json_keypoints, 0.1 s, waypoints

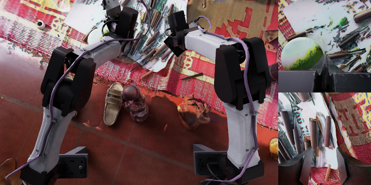R 518 -173 117, 42 -22 -88, -72 -67 -17, 47. L 599 123 190, 80 42 -42, 46 -89 -2, 0. Camera 177 12 835, 15 -1 -99, -2 -100 1
{"right": {"points": [468.3, -146.7, 222.5, 542.4, -150.2, 122.4, 494.1, -195.2, 110.7]}, "left": {"points": [503.5, 72.3, 241.2, 604.1, 114.4, 190.0, 594.9, 132.2, 190.5]}}

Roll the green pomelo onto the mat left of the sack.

{"right": {"points": [474.4, -141.8, 202.4, 547.3, -149.1, 101.7, 498.5, -193.0, 91.5]}, "left": {"points": [512.3, 64.8, 222.3, 612.8, 111.2, 174.9, 602.9, 128.6, 175.2]}}
